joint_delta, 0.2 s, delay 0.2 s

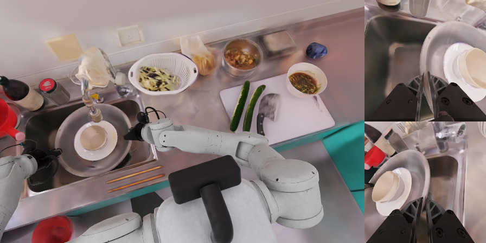R joints -58 -77 25 -100 92 24 -58, 411 169 262, 49 50 -71, 26 -86 -43, 7. L joints 80 2 -50 -85 -93 33 -19, 404 475 264, 46 -24 -85, -5 -97 24, 11. Camera 30 52 1140, 37 -11 -92, -29 -96 0

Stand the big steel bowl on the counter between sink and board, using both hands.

R450636567311558537465493 L490637551274343429630489
